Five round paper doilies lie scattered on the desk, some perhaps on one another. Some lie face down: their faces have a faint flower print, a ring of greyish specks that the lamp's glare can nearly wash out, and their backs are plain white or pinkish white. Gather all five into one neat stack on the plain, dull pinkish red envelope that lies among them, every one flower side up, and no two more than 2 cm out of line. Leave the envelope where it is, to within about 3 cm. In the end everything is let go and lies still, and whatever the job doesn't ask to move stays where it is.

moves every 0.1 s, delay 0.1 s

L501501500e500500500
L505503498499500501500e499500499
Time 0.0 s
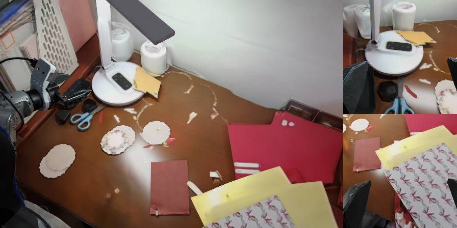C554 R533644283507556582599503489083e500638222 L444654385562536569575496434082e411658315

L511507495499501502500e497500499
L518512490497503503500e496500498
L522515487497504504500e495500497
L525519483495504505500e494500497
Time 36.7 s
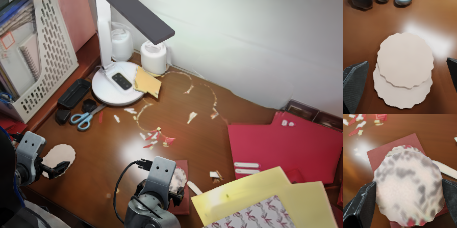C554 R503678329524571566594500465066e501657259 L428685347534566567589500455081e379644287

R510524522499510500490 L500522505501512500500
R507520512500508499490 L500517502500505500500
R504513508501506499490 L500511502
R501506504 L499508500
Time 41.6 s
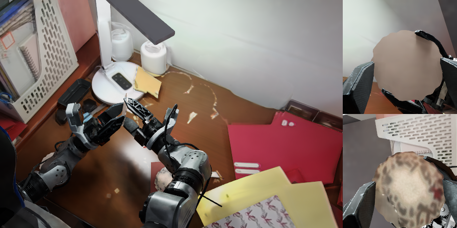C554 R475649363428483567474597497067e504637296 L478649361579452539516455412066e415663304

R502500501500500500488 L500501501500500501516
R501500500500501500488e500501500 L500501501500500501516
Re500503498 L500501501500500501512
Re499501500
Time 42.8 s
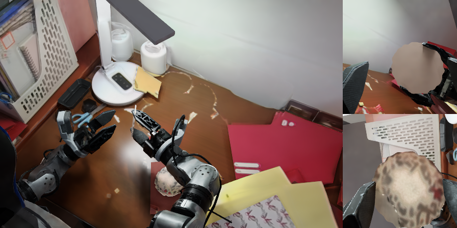C554 R482656356429497571488599493067e507644287 L470656357581463546526452416081e407662297

R523517469496505459490e493523467 L466530469489485530500
R522519470495507458490 L462527473489485531500
R524522469494508457490 L458526476488485532500
R517518470494507458490 L452523482488484532500
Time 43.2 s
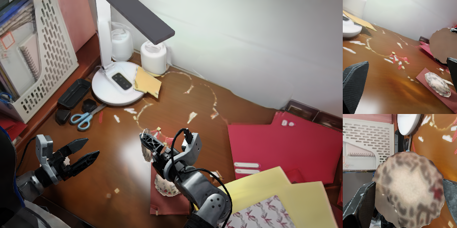C554 R490665345442534574535592485067e505652274 L455670346577503564558455432081e392655281

R513515472493506458490 L448519486488483533500
R508512474493506458490 L447515491488483533500
R505511475493506458490 L448512495487483533500
R503510476493506458490 L457510498487484530500
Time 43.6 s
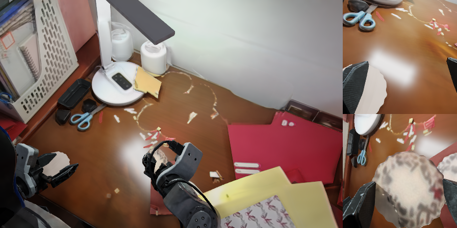C554 R496670336473562573574562474067e503656266 L437677341554541574584475452081e382644274

R504510476492507458490e489506486 L464510499487485529500
R504510477492507461490e490505487 L475510499490489521500
R504511477492506464490 L482511498492493515500
R504511479495504475490 L488509498495496508500
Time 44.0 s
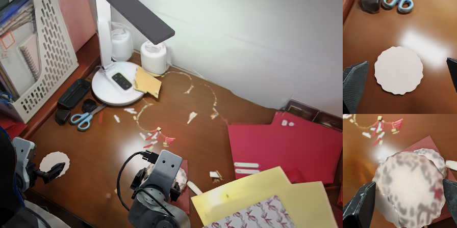C554 R499672328513572569592518464067e499657261 L426679342528562574594497467081e379642278

R505511480497502485490 L493505497497498504500
R503508486498501494490 L495502498e495494503
R499504493 L497501498e495494503
R496503497 L498502497
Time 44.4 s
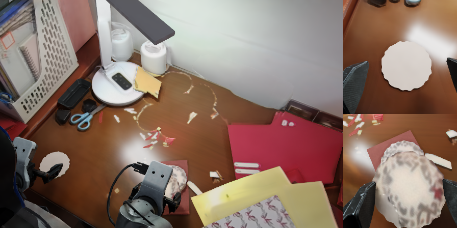C554 R501674323528570566592500461067e497658257 L425680342523564573595501469081e379642280

R496504496 L497503497
R497504496 L496502498
R496503496 L497501499
R497502497
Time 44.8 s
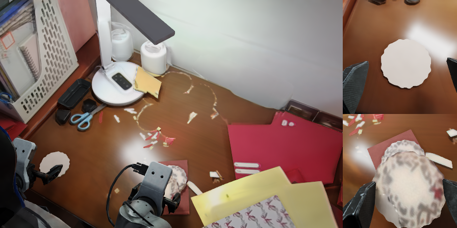C554 R501674323528570566592500461067e497658257 L424680341523565572595500470081e379642280

R498502498
R499502499
hold
hold
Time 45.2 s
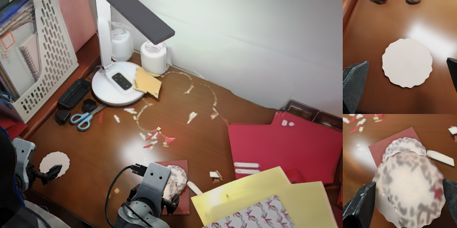C554 R500675323527570566592501461067e497658257 L424680341522565572595500470081e379642280

hold
R504502508 L501506502
R508503516500502499490 L502511503
R512510526499503499490 L503518504
R514517530499505500490 L504522505
R513524526499505500490 L503523505500501500500
